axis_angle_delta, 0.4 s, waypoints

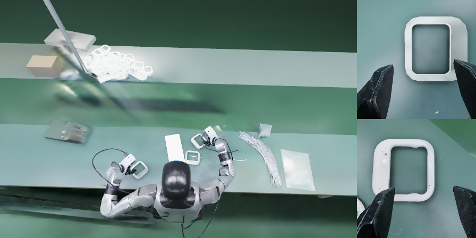R 377 -179 66, 46 37 -81, 62 -79 -1, 56. L 177 279 68, 36 -34 -87, -69 -73 0, 56. Camera -150 6 1191, 51 0 -86, 3 -100 1

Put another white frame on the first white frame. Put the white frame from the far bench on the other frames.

right position: 3.1 0.8 -4.4; rotation: -0.54 0.77 -0.34 1.0; gripper: 3.2
left position: 2.6 -0.4 -4.6; rotation: -0.23 0.96 0.17 1.0; gripper: 3.2
